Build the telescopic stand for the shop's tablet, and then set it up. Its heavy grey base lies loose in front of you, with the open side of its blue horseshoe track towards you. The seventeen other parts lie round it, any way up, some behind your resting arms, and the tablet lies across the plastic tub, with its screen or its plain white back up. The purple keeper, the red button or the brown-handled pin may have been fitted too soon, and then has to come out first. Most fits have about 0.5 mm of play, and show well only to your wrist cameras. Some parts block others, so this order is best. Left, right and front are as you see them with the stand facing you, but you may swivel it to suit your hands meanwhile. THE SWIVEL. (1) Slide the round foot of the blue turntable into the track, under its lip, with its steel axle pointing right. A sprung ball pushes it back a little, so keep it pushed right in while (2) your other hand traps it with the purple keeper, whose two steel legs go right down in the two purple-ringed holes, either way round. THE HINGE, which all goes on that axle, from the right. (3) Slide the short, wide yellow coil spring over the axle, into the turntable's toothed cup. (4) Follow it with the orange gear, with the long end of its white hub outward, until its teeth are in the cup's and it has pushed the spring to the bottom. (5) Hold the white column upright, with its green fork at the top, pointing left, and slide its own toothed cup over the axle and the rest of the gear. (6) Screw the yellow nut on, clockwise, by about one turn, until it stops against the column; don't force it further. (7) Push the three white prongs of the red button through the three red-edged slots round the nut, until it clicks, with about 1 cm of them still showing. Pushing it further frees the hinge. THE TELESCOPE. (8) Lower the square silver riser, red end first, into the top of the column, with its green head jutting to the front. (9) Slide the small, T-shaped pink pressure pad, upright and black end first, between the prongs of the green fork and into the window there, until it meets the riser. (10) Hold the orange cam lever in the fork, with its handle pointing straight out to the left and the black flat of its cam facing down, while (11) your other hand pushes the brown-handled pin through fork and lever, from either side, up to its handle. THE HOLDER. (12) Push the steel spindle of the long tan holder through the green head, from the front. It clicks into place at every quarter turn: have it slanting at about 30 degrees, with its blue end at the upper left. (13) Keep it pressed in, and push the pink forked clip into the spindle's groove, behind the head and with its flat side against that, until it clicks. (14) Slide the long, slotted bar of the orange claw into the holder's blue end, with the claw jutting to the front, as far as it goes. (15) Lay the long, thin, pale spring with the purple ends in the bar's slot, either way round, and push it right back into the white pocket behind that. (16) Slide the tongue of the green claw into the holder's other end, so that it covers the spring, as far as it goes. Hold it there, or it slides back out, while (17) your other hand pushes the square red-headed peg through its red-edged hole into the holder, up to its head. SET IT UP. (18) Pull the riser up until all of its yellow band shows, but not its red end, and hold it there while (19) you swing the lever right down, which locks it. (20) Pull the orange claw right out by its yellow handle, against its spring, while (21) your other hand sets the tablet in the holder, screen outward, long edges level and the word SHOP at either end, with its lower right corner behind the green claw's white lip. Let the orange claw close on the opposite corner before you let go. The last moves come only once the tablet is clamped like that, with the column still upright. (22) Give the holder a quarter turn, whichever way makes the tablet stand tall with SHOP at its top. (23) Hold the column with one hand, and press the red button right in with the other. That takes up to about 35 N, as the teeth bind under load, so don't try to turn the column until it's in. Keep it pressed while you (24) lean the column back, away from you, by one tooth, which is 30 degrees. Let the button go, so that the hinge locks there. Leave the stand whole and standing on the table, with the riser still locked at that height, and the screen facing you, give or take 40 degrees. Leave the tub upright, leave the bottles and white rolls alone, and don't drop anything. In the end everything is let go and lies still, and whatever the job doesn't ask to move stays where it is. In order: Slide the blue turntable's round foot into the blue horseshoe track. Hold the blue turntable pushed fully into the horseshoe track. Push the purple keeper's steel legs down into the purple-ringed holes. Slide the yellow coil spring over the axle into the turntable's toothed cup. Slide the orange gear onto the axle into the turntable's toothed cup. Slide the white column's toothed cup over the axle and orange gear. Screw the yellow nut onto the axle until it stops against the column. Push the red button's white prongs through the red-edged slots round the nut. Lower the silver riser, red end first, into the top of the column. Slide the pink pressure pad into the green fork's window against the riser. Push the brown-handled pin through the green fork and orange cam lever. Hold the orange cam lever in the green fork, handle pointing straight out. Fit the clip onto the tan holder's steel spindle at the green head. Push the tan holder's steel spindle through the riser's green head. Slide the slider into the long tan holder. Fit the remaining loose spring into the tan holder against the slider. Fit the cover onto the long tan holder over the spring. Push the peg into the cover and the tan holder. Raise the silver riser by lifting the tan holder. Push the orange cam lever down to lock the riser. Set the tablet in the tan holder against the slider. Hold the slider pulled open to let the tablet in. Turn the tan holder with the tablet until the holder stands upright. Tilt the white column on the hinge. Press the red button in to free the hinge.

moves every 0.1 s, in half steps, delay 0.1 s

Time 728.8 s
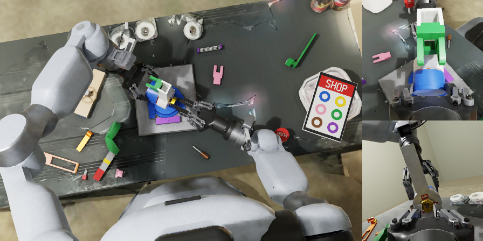C581 R492845324411500546540550577024e575780231 L479847330552581473454500411064e413744274

R495500503402500550490
R495500503402500550490e503500509
R495500503404500551490e505500507
R494502501404498549490
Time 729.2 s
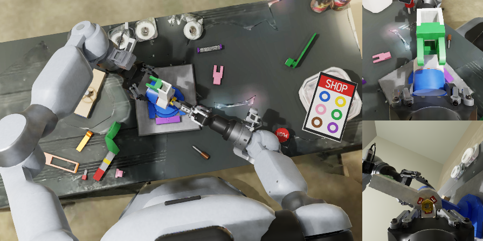C581 R492845324411500546510598519024e574780231 L479847330552581473454500411064e413744274

R494500501404500549490
R496500501447500527490
R496500501489500506490e505500507
R496500501
